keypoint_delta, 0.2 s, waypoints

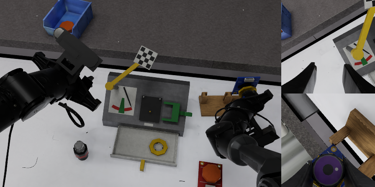R 288 671 460, 50 43 75, -61 79 -4, 34. L -128 518 419, 24 65 72, 77 33 -55, 33. Camera 758, 0 81 58, 100 0 0

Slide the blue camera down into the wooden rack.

R501496500478526500519472504 L500500500503502497496499502
